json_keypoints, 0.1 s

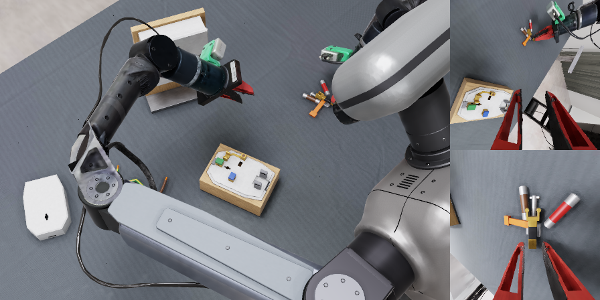R 350 -251 27, 6 49 -87, 15 -87 -48, 20. L 415 0 216, -36 -62 -70, -48 -52 71, 29. Camera -28 461 1132, 36 -33 -87, -68 -73 0
{"right": {"points": [342.8, -309.4, 131.9, 346.7, -233.4, 37.0, 352.8, -268.1, 17.9]}, "left": {"points": [458.8, 73.9, 299.3, 403.7, -12.8, 232.7, 427.1, 12.3, 198.4]}}

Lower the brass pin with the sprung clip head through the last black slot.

{"right": {"points": [343.0, -306.4, 127.0, 346.9, -230.8, 31.9, 352.9, -264.3, 13.4]}, "left": {"points": [458.6, 74.0, 299.3, 403.2, -12.9, 233.0, 427.2, 12.7, 198.0]}}
